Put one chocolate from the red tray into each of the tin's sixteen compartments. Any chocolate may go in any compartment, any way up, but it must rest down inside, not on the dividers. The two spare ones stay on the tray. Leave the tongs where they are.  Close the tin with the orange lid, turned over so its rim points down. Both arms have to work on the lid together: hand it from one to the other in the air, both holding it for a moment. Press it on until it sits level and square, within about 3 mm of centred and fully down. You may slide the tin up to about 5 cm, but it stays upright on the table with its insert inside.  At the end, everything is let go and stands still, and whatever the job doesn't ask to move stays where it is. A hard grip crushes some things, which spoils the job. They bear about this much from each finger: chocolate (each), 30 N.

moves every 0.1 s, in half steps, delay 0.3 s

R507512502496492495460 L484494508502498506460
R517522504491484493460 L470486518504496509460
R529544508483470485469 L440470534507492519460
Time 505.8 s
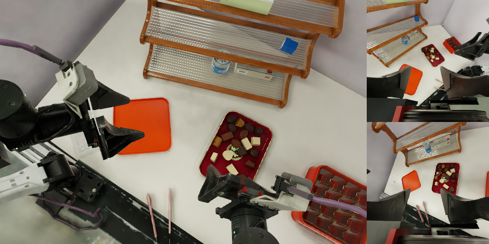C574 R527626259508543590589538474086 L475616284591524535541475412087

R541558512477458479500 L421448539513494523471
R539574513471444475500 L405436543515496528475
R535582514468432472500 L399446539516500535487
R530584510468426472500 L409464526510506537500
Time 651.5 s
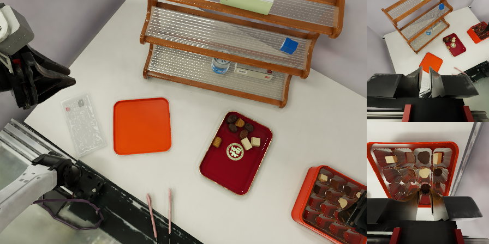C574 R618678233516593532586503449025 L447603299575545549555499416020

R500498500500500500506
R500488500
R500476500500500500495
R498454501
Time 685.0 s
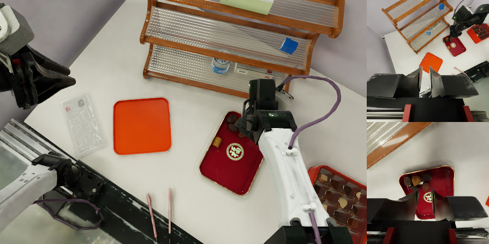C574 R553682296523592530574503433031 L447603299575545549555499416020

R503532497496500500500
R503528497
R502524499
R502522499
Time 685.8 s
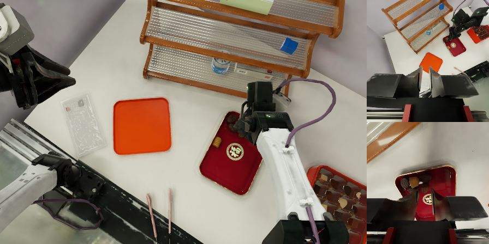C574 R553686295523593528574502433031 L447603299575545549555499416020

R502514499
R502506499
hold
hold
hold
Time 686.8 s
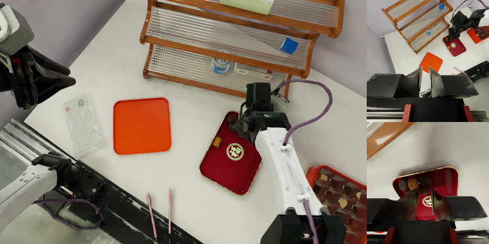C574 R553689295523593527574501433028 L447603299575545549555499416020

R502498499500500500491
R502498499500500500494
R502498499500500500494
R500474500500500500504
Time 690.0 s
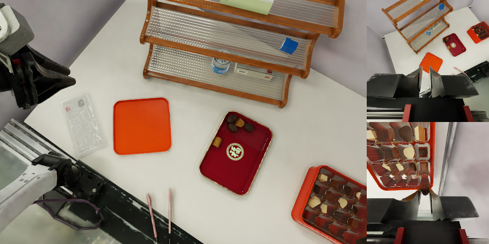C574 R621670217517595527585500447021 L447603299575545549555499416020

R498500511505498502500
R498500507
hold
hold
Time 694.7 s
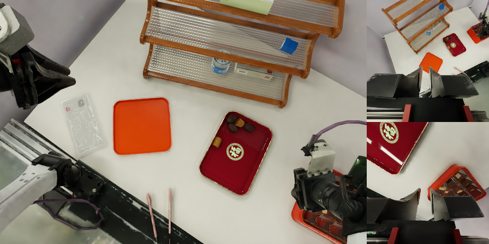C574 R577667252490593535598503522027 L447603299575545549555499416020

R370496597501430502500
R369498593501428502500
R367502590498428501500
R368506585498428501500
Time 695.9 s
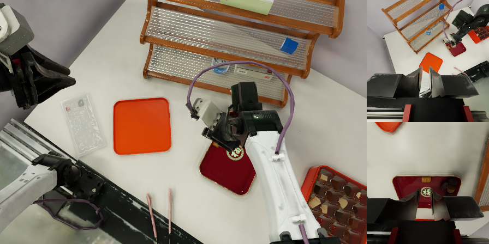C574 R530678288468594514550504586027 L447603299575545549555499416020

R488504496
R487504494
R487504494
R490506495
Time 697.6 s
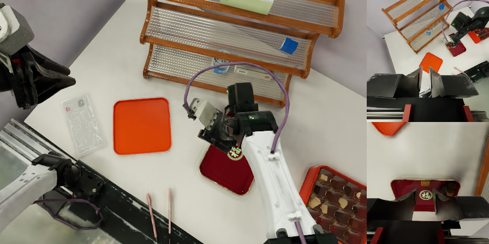C574 R528680290467593515549503587042 L447603299575545549555499416020

R498518507
R498516507
R498516507
R498514507502500499500
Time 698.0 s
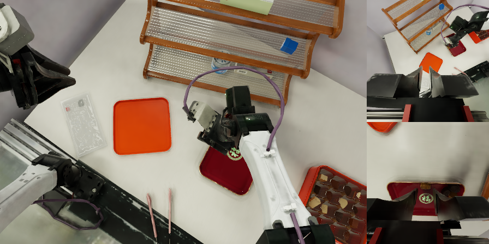C574 R528685289467593514548504587043 L447603299575545549555499416020

R498512507
R498508507
R498502507
R498498507
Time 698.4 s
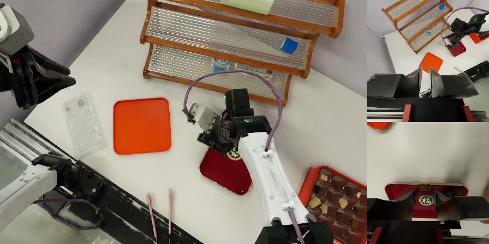C574 R528688288467593513548505587043 L447603299575545549555499416020

R498498507
R498496507
R499496509
R498496507
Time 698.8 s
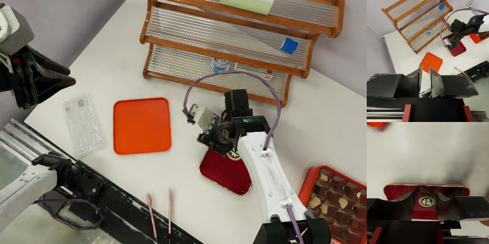C574 R528689288467593513548505587043 L447603299575545549555499416020

R500496506
R501496504
hold
hold
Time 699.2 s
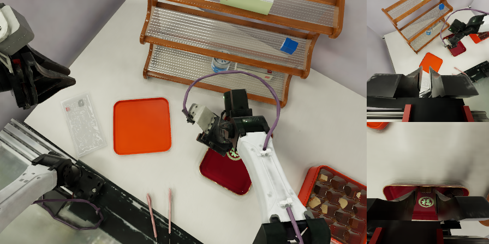C574 R528689289467593514548504588043 L447603299575545549555499416020

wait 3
R501498502500500500494
R501498502500500500494
R501498502500500500488
R500498500500500500488
R500498500500500500488
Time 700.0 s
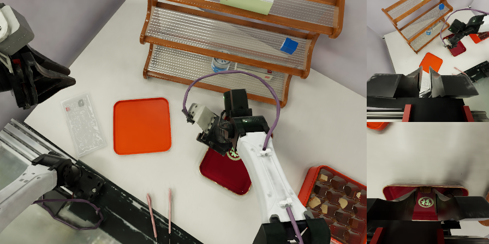C574 R528689289467593514548504588040 L447603299575545549555499416020

R501498502500500500488
R501498502500500500494
R501498502500500500494
R501474502500500500494
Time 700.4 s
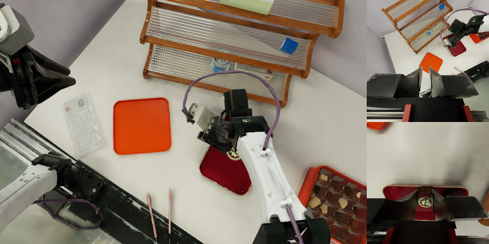C574 R528689289467593514548504588031 L447603299575545549555499416020

R501452502500500500504
R514414492500512500500
R526384484502524499500
R563388452502544499500
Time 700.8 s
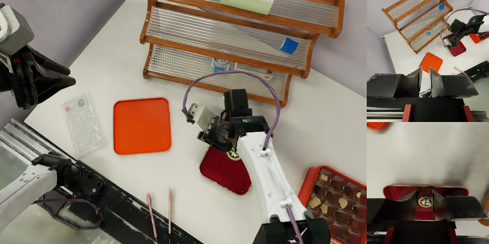C574 R528688289467593514548504588031 L447603299575545549555499416020

R594398432504562499500
R626424415502574499500
R639456404497580499500
R634474410497580499500
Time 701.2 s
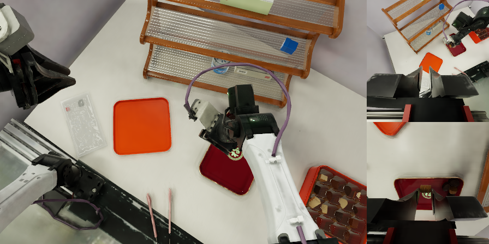C574 R530676286468593517555504584031 L447603299575545549555499416020

R626482411499578498500
R625480413501578497500
R628478414503578497500
R630480414503578497500
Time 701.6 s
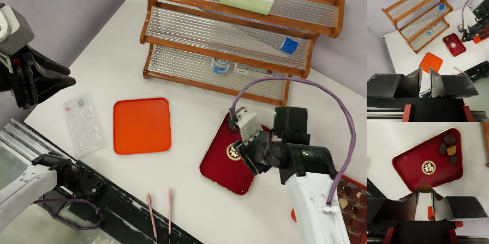C574 R550668271476593526581505558031 L447603299575545549555499416020

R628486410501576497500
R627492406501576497500
R624496405499574498500
R623500401499574498500
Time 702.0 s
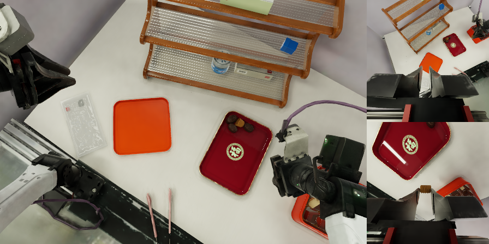C574 R569664257488593534597504525031 L447603299575545549555499416020

R623500401499574498500
R622504399499574498500
R620504400499572498500
R604522413499556498500
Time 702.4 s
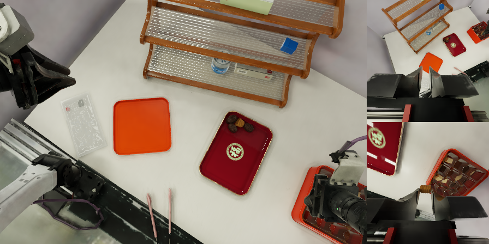C574 R589662243501593536599503488031 L447603299575545549555499416020

R590538429499538498500
R561552459499520498500
R537562479499510498500
R515550494
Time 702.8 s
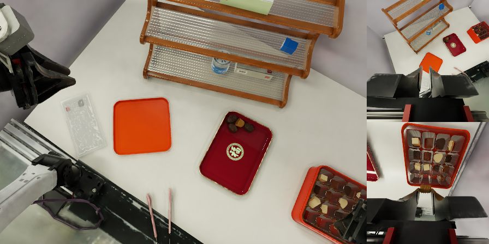C574 R606663228513593533589503455031 L447603299575545549555499416020

R511530500
R513514501
R511512500
R507512497
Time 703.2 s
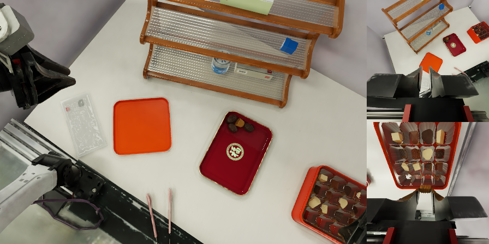C574 R610669223515594531586504449031 L447603299575545549555499416020

R506514498
R503512497
R501510497
R501506497
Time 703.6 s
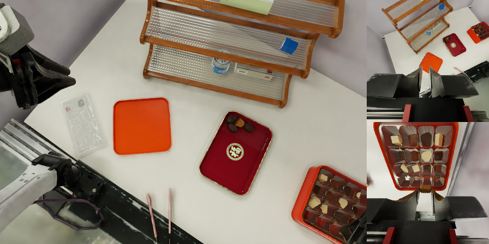C574 R612669224516593532586503449031 L447603299575545549555499416020

hold
hold
hold
hold
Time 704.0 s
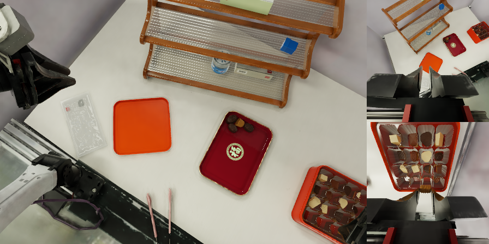C574 R612671224516593532586503449031 L447603299575545549555499416020

R508508499501500497500
R514516503502500495500
R513524501
R510526498501500497500
R507524497
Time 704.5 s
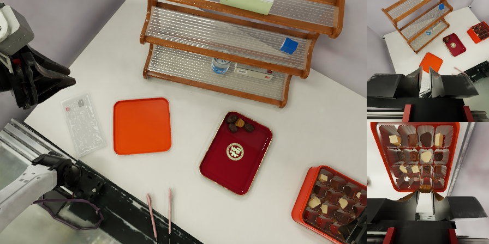C574 R612671224517593533586502450031 L447603299575545549555499416020

R506520498500500500500
R504518499
R502514499
R499512498500500500500
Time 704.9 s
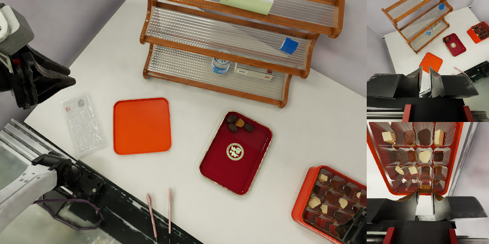C574 R612676223517593532586502450031 L447603299575545549555499416020

R499508498
hold
hold
hold
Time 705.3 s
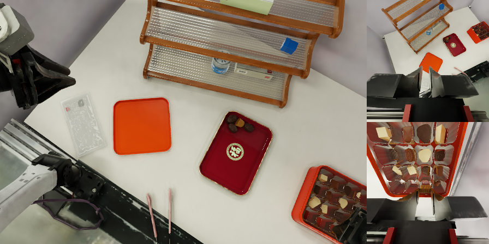C574 R612678223516593532586502450031 L447603299575545549555499416020

hold
hold
hold
hold
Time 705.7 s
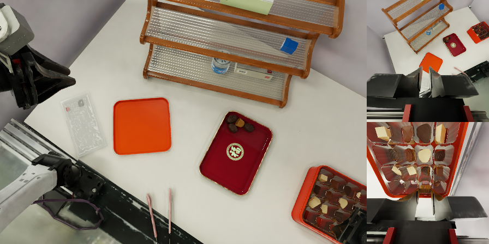C574 R612679223516593532586502450031 L447603299575545549555499416020

hold
R500498500501500502514
R498498501501500502506
R498486501
R499476503501500502495
R498454505
R498430507
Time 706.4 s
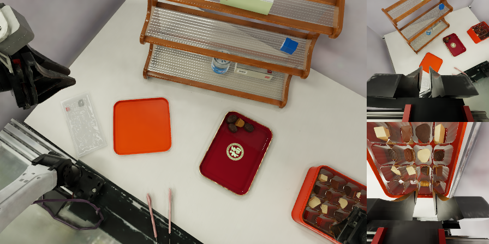C574 R612679223516593532586502449039 L447603299575545549555499416020

R476414539
R448412565
R413432596
R392450615502500499500
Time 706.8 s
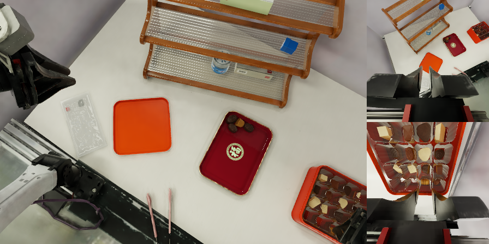C574 R612676223515594531586503449036 L447603299575545549555499416020

R389468618
R395474618501510497500
R402474619503514497500
R406478624503516497500
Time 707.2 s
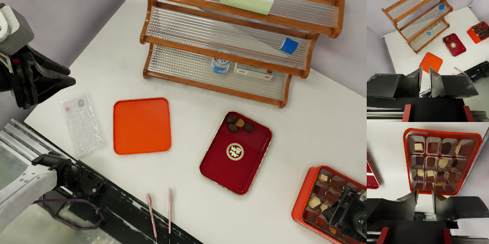C574 R600669237513594532589503455036 L447603299575545549555499416020

R406486624503516497500
R404488625503516497500
R403488625503514497500
R403486625503514497500
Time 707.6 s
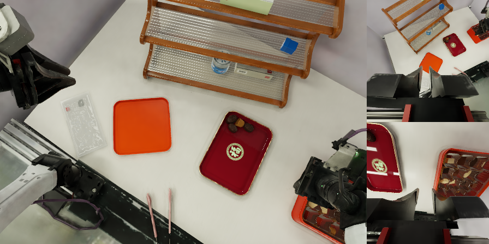C574 R582668255512594532591503458036 L447603299575545549555499416020

R402488624503514497500
R400490618503514497500
R398496614503512497500
R396498613501512497500
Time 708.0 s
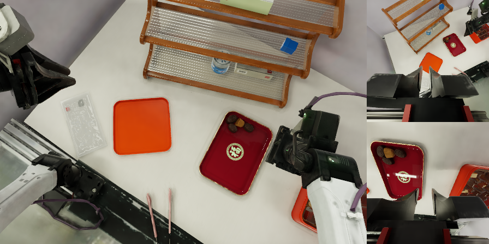C574 R566669275512594532591503458036 L447603299575545549555499416020

R414520593500510496500
R433538571499510496500
R463546531499510496500
R486540514500512496500
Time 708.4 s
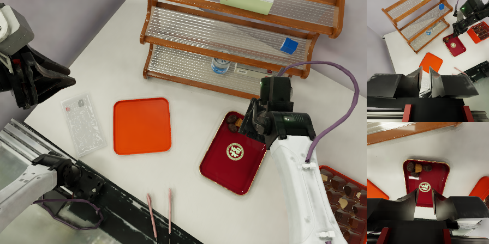C574 R550671294512594533591503458036 L447603299575545549555499416020

R495514510505510496500
R498500511507508495500
R497496508505506496500
R496494506504506494500
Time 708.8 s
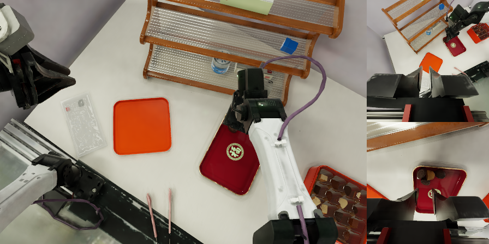C574 R544680300512595530590502457036 L447603299575545549555499416020

R498494505502504495500
R497494503502504495500
R495494504
R494494502
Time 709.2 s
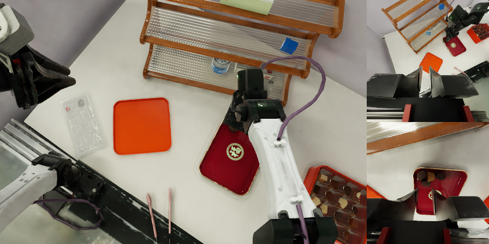C574 R544680300513594531590503456036 L447603299575545549555499416020

R495496504
R499496503
R501496504
R501496504
